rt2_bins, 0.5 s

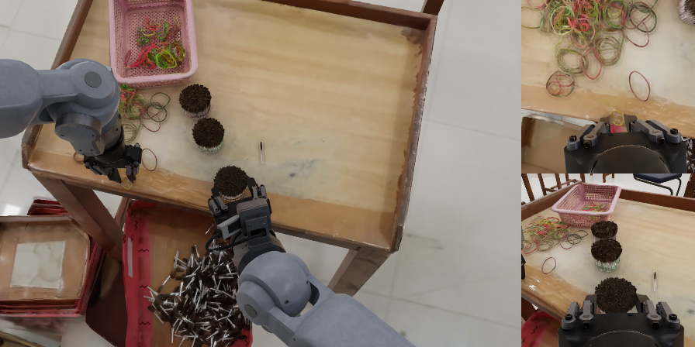R 448 222 215, 52 62 -59, 77 -64 0, 52. L 352 383 200, 1 0 -100, 57 -82 0, 21. Camera 144 -44 1193, 33 22 -92, 56 -83 0

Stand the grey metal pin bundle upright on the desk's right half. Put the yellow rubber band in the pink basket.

0 128 128 128 129 128 128 139 128 128 128 128 128 129 223
